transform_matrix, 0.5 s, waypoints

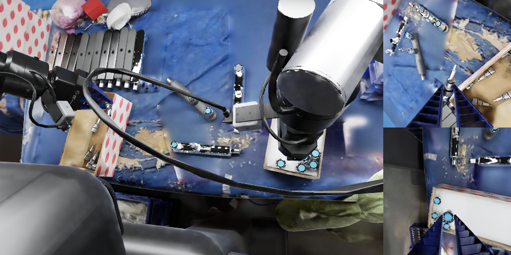R 239 -227 156, -17 20 -96, 98 4 -17, 22. L 329 204 145, -10 -48 -87, -57 75 -35, 20. Camera 143 -204 707, 21 30 -93, 6 -96 -29
right matrix: 0.001 0.985 -0.175 0.239 0.978 0.035 0.205 -0.227 0.208 -0.171 -0.963 0.156; gripper: 0.022
left matrix: -0.819 -0.566 -0.096 0.329 -0.461 0.749 -0.476 0.204 0.342 -0.346 -0.874 0.145; gripper: 0.020

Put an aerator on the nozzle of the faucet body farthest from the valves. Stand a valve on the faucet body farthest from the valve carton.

right matrix: -0.008 0.985 -0.171 0.239 0.976 0.045 0.214 -0.227 0.218 -0.166 -0.962 0.156; gripper: 0.000
left matrix: -0.250 -0.965 -0.078 0.403 -0.560 0.210 -0.801 0.110 0.790 -0.157 -0.593 0.178; gripper: 0.000
